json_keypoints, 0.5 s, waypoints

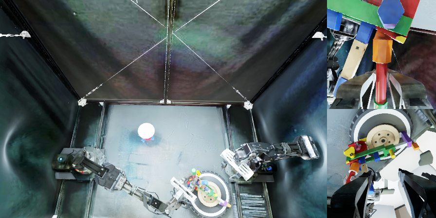R -82 -295 269, -28 14 -95, -76 -63 13, 42. L -83 -152 190, 72 -68 -14, 62 72 -29, 13. Camera -213 27 1238, 44 -1 -90, 1 -100 2
{"right": {"points": [-47.8, -311.3, 383.2, -58.1, -275.0, 265.2, -105.0, -314.1, 273.3]}, "left": {"points": [-169.6, -70.9, 207.2, -72.9, -140.6, 185.6, -93.3, -164.2, 195.2]}}

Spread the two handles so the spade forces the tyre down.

{"right": {"points": [-47.9, -311.2, 383.0, -58.1, -275.0, 264.9, -105.2, -314.2, 273.1]}, "left": {"points": [-160.1, -70.2, 209.9, -67.1, -144.1, 190.5, -79.3, -158.5, 197.0]}}
